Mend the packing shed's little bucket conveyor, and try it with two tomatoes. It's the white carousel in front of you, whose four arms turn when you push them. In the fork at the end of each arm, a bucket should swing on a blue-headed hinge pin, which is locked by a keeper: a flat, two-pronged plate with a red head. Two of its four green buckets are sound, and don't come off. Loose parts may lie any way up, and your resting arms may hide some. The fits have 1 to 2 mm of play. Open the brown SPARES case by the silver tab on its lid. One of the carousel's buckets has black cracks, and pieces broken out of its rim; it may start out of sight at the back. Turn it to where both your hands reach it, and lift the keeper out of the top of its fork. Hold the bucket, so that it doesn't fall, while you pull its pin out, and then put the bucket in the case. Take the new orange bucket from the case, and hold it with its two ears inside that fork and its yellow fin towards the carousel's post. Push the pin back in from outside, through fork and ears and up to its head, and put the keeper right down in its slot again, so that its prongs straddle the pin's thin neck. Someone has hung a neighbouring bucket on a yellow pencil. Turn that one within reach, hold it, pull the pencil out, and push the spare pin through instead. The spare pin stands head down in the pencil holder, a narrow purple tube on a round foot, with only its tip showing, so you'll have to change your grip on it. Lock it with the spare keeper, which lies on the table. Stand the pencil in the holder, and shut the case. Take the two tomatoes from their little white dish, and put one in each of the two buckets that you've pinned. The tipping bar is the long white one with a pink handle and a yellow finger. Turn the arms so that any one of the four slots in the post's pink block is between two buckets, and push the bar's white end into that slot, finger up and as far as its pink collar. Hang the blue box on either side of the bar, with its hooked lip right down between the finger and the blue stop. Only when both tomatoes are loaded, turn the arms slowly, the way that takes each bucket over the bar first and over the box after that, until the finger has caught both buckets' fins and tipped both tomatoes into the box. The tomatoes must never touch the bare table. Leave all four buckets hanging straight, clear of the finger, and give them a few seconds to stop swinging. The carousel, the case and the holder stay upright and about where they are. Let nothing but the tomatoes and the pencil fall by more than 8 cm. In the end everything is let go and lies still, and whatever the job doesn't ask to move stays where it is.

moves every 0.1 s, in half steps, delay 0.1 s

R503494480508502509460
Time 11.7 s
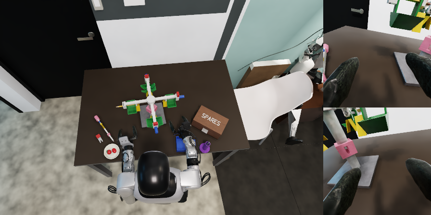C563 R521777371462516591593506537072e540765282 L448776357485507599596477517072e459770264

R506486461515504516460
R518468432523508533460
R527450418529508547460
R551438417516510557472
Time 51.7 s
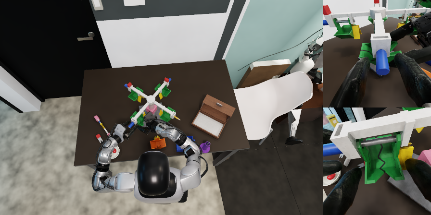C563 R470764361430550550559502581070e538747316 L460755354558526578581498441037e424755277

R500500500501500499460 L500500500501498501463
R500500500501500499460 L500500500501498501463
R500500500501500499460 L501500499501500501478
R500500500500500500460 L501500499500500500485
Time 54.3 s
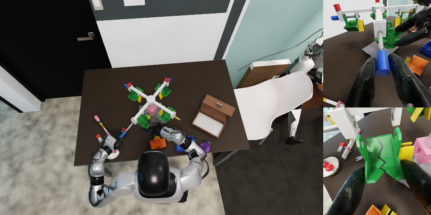C563 R479768357431551552561501579052e545751309 L450755340557525579581500442016e425752260

R593532441494556514490
R607530452506564509490
R619524477510564502490
R626518495513560496490
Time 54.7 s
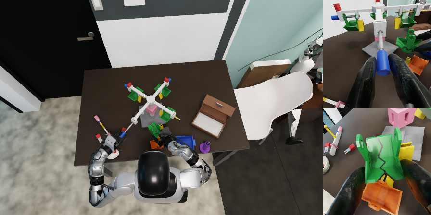C563 R495776346449551569583508555052e551759290 L450755340556525579581500442016e425752260

R628510515507554496490
R634510524503550497490
R632504536500550500490
R634506540497550503490
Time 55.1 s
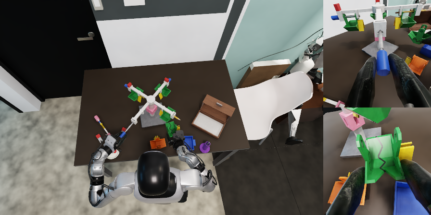C563 R518779349477550584597503525052e556759278 L450755340556525579581500442016e425752260

R631506549497556500490
R633512552497564497490
R631520557497570494490
R631532557494574494490
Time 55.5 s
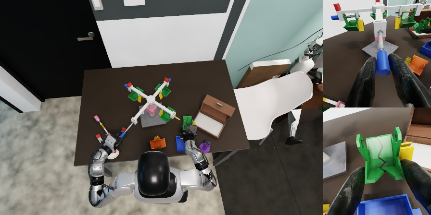C563 R540779360507549587600503491052e555759280 L450755340556525579581500442016e425752260

R619538552494566494490
R611540543496558496490
R582542524497540497490
R554542512497526497490
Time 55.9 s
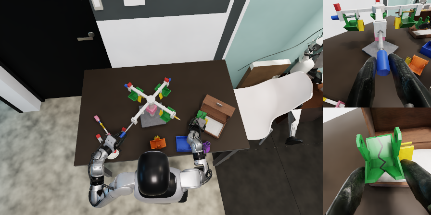C563 R558784370538550577589501455052e550760290 L450755340556525579581500442016e425752260

R525544503499512499490
R510546502
R501544501
R497540500
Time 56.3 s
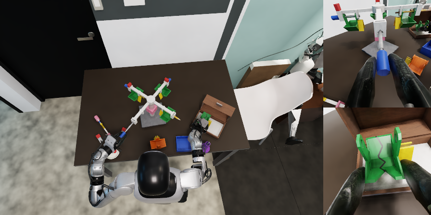C563 R564792371545551573585500447052e547761293 L450755340556525579581500442016e425752260

R497526500
R496510501
R496502501
R493500501
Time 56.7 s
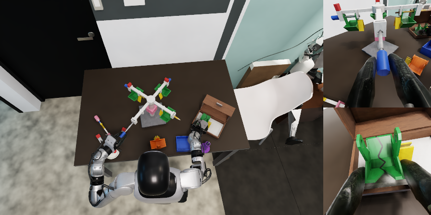C563 R564796371546551573584500446052e546761293 L450755340556525579581500442016e425752260

R493500501
R493500501
R494500500
hold
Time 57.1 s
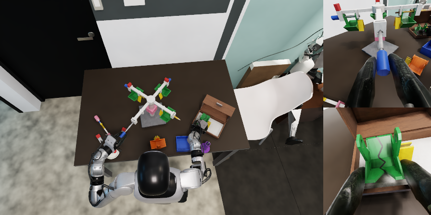C563 R564796371546551573585500447052e546761293 L450755340556525579581500442016e425752260

hold
hold
hold
hold
R500500500500500500514
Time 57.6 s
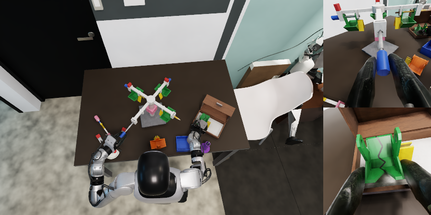C563 R563796371545551573585500448052e546761292 L450755340556525579581500442016e425752260

R499500499500500500514
R490488484500500500513
R481480469
R467472463497494500500
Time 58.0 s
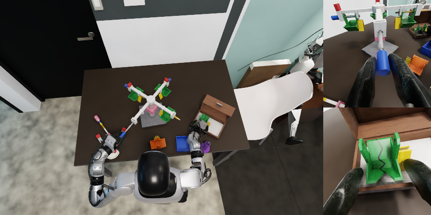C563 R563795369546550574585499448065e546762291 L450755340556525579581500442016e425752260

R458468465496488499500
R441464474492470497500
R431462478489456494500
R423466480487436496500
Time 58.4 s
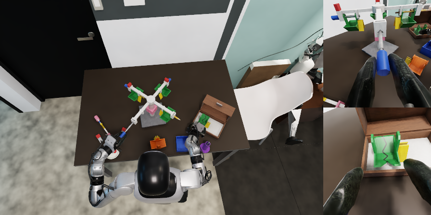C563 R556789364539551577590497457065e549762285 L450755340556525579581500442016e425752260

R418470479489424500500
R421476473490418501500
R423480472491418506500
R420484466489418505500
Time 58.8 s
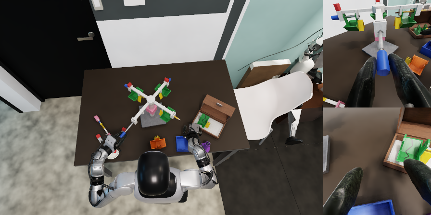C563 R543783360504555584600493500065e558756282 L450755340556525579581500442016e425752260

R416484462486420503500
R405492453484420498500
R399500447483422494500
R414512455489422491500
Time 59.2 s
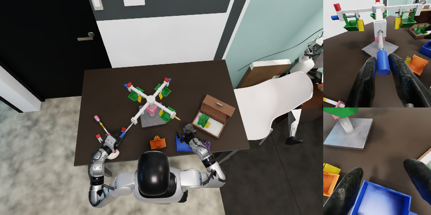C563 R528780353464560571587495548065e566748283 L450755340556525579581500442016e425752260

R436520462496422490500
R458524474500422492500
R468522478502422493500
R473526478499422493500
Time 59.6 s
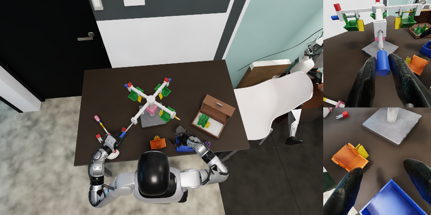C563 R515782346437564544553494584065e568743290 L450755340556525579581500442016e425752260

R475530477496422493500
R475534474490424493500
R472538471486426494500
R481534477487442496500
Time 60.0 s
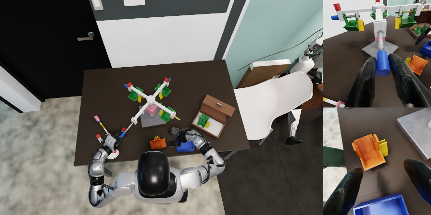C563 R509787341425566508507496600065e564743299 L450755340556525579581500442016e425752260

R489528483489456497500
R500514494494478497500
R503504503497492500500
R506498509
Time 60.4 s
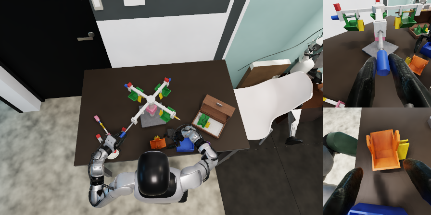C563 R506791337428567484480502598065e558745306 L450755340556525579581500442016e425752260

R503494511
R501492513
R501492513
R503492511
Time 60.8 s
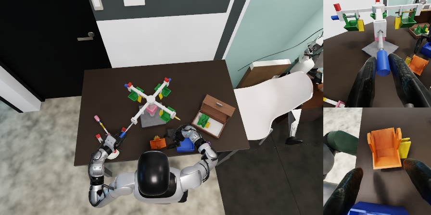C563 R507792337428568484480502598065e558745306 L450755340556525579581500442016e425752260

R501494507
R499496504
hold
hold
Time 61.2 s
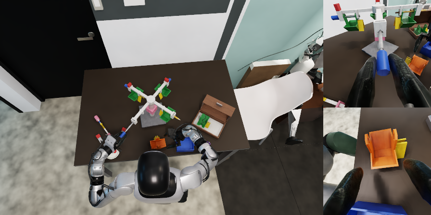C563 R507791339427567485481502598065e558745306 L450755340556525579581500442016e425752260

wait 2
R492510500500502500506
R482520501500502497506
R475530500
R475538497
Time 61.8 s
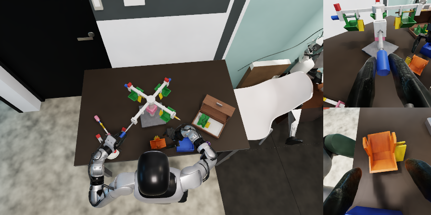C563 R504792339427566485482501598070e556746306 L450755340556525579581500442016e425752260

R476534495
R479530495
R487520496
R494512497
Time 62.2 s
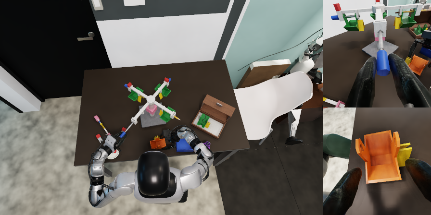C563 R500797338427567486482502598070e553748307 L450755340556525579581500442016e425752260

R500506497
R500506497
R500504497
R500504497
hold
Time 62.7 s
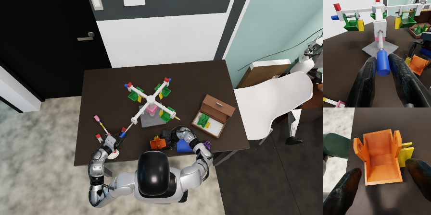C563 R500798338428568486482502598070e553748307 L450755340556525579581500442016e425752260

hold
hold
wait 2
R500500500500500500460
R500500500500500500460
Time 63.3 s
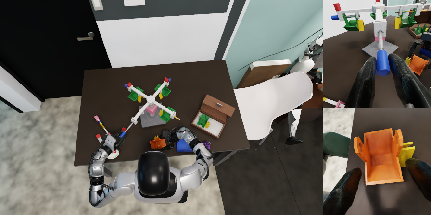C563 R500798338428568485482502598064e553748307 L450755340556525579581500442016e425752260

R500500500500500500460
R500500500500500500460
R500500500500500500460
R500500500500500500460
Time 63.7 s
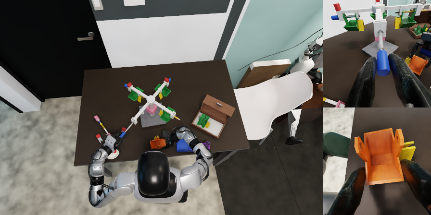C563 R500798338428568485482502598052e553748307 L450755340556525579581500442016e425752260

R500480500
R500460500
R499442501499504501490
R494436503499506504490
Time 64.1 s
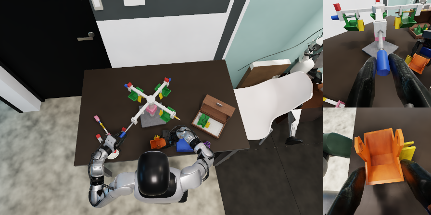C563 R500793338429569486482501598052e554747307 L450755340556525579581500442016e425752260

R481446510497520506490
R467456518497532508490
R436460537497554511490
R416462551498568513490
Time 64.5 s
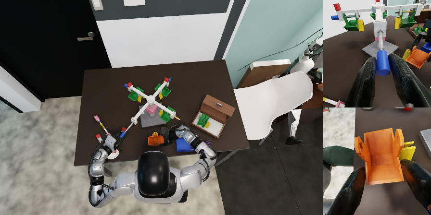C563 R495786340425566495494501600052e555745308 L450755340556525579581500442016e425752260

R403460563497574506490
R411462572496574496490
R434458575496568487490
R458460571496562484490
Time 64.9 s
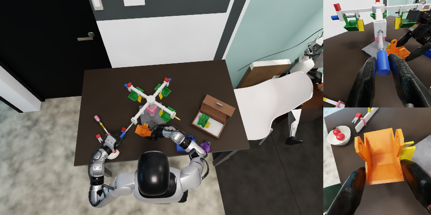C563 R474777352428563529538501593052e541749313 L450755340556525579581500442016e425752260

R486466561496548487490
R495470547493534493490
R505484528494520497490
R504494513496510499490
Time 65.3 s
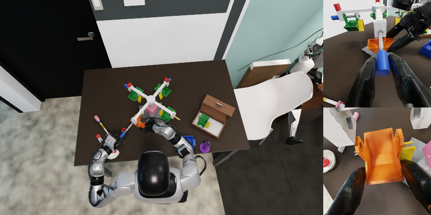C563 R471771360439567542557500582052e529747317 L450755340556525579581500442016e425752260

R504502501
hold
hold
hold
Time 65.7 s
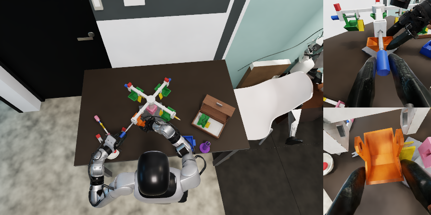C563 R472771361441568543560500580052e528747317 L450755340556525579581500442016e425752260

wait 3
R499498499
R499498499499498501490
R499492499
R499486499
R501482501
R501480501
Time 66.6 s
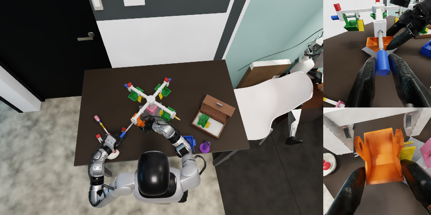C563 R471770360440568542559502581052e527746317 L450755340556525579581500442016e425752260

R500478503
R499478501
R500480500
R500480500
